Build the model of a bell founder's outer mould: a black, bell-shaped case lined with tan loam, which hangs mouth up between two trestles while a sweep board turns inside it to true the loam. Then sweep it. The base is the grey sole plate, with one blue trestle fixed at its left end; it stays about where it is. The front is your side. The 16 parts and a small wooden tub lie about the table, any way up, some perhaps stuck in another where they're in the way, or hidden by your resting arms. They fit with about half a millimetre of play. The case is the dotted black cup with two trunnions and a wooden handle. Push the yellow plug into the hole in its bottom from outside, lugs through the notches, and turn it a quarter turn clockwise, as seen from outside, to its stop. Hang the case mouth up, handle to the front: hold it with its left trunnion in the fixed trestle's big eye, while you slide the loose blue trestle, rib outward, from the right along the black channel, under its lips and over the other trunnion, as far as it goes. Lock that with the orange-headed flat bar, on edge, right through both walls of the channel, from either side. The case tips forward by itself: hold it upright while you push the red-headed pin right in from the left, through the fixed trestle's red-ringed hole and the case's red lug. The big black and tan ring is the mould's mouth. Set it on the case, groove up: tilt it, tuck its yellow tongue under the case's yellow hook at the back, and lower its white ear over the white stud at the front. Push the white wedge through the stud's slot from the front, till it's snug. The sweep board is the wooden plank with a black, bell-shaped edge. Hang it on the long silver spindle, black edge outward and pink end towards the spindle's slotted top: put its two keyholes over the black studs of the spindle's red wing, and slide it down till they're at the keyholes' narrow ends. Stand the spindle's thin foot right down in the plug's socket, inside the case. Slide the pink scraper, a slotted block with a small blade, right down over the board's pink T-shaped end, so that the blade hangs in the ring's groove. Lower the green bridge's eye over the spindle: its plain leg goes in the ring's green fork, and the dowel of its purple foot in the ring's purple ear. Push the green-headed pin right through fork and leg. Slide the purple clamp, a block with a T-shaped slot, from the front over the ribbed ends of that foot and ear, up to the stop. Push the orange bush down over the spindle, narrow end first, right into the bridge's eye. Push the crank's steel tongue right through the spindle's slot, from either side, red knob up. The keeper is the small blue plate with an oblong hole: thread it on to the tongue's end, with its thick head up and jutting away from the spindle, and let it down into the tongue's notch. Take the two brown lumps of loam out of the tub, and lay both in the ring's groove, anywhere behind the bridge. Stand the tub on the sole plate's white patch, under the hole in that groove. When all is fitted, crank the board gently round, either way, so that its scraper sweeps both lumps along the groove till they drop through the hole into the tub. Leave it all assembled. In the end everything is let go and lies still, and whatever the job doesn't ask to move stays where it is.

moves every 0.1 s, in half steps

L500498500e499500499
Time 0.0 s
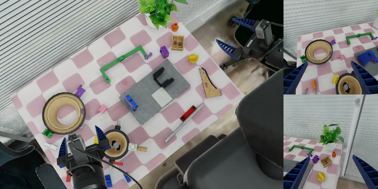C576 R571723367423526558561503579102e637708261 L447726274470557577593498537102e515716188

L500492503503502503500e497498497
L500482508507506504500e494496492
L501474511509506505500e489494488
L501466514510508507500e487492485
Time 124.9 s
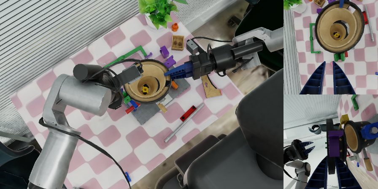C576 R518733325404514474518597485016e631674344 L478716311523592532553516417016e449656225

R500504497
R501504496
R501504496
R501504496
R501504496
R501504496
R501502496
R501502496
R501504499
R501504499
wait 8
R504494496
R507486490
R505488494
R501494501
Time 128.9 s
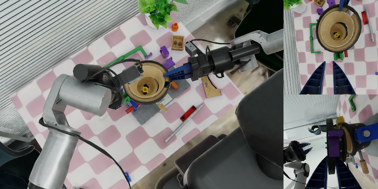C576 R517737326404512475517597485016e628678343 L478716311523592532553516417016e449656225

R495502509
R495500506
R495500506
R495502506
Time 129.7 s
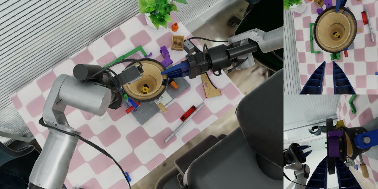C576 R515738329404512475516597484016e626679343 L478716311523592532553516417016e449656225

R496502504
hold
hold
hold
R500502500501500501490
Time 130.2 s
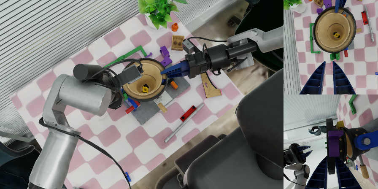C576 R515738329404512475516597485016e626679343 L478716311523592532553516417016e449656225

R503504497504500504490
R503504497506500505490
R503506497506500505490
R503506497507500507490
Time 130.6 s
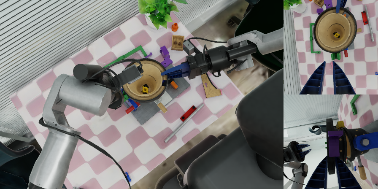C576 R515739328404510475513599489016e626681342 L478716311523592532553516417016e449656225

R503506497507500507490
R501506499506500505490
R501508499506500505490
R503508497507500507490
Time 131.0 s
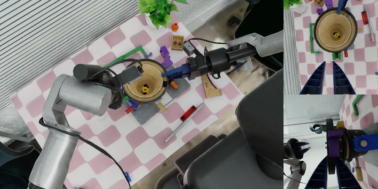C576 R516740328403507475509599494016e625684341 L478716311523592532553516417016e449656225

R503508497507500507490
R503506497506500505490
R501506499506500505490
R501506499506500505490
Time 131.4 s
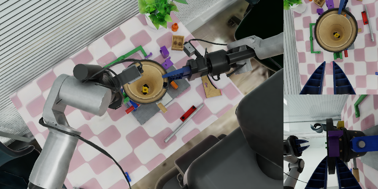C576 R516742327403504475505600499016e625686340 L478716311523592532553516417016e449656225

R501506499506502505490
R501504499
R501504501500500503490
hold
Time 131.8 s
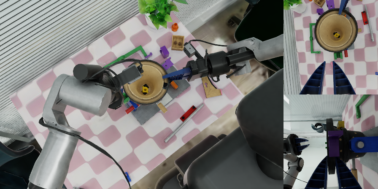C576 R517743327403502476502600501016e624688339 L478716311523592532553516417016e449656225

hold
hold
hold
R500500500500500500514
R500500500500500500509
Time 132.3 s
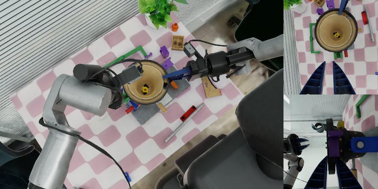C576 R517743327403502476502600501021e624688338 L478716311523592532553516417016e449656225

R500500500500500500506
hold
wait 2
R511500502
R520500505
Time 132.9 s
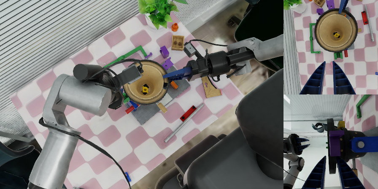C576 R517742327403502476501600501024e625688338 L478716311523592532553516417016e449656225

R542502511
R556502513
R539506508
R516506503
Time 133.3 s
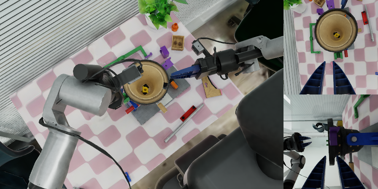C576 R525742329403502476502600501024e628686338 L478716311523592532553516417016e449656225

R503502500
hold
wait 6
L490508493500490500516
L481516485501482499516
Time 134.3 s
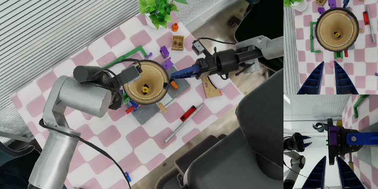C576 R525742329403502476502600501024e629686338 L477717310521592533557516420027e449656222

L460536469503466497509
L446550459504450496500
L438558449504444496500
L438560446504442496500
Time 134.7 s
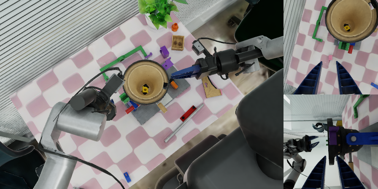C576 R525742329403502476502600501024e629686338 L465726303510590543583516447032e449655209

L436562445503442494500
L436562445503444494500
L438562446504442496500
L441562446504442496500e512516460
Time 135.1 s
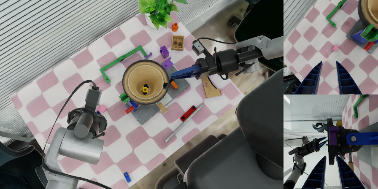C576 R525742329403502476502600501024e629686338 L451738292493588547598514488032e451654199

L441562446505444494500e511524464
L439560448505442494500
L438560446503442494500
L438560449504442496500
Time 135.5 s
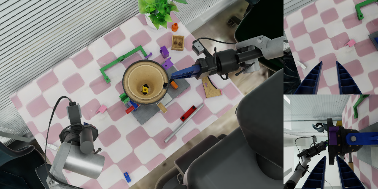C576 R525742329403502476502600501024e629686338 L438750282477587544594509531032e453660193

L435560449505442494500
L438562449505442494500
L435560449504440496500
L437560451504442496500
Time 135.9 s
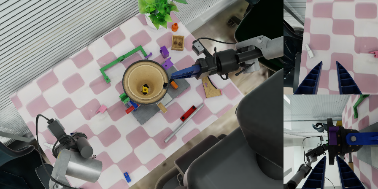C576 R525742329403502476502600501024e629686338 L424763272463586534572504569032e455669192

L437556454504444496500
L440554453505444494500
L456538468504460496500
L471526479501474499500e513534504
